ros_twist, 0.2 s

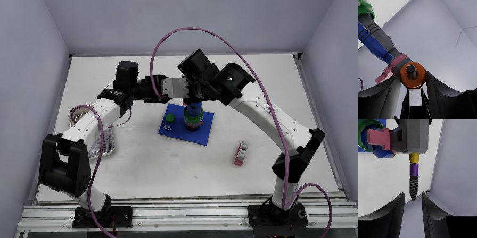R 343 -48 305, 61 16 -78, 78 7 62, 27. L 384 49 249, 46 -77 -44, 76 8 65, 38. Camera -155 47 969, 50 -1 -87, -1 -100 1

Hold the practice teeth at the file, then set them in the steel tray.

right_twist: {linear: {x: -0.001, y: -0.006, z: 0.006}, angular: {x: 0.00, y: 0.00, z: 0.00}}
right_gripper: {position: 0.027}
left_twist: {linear: {x: 0.000, y: 0.000, z: 0.000}, angular: {x: 0.00, y: 0.00, z: 0.00}}
left_gripper: {position: 0.000}
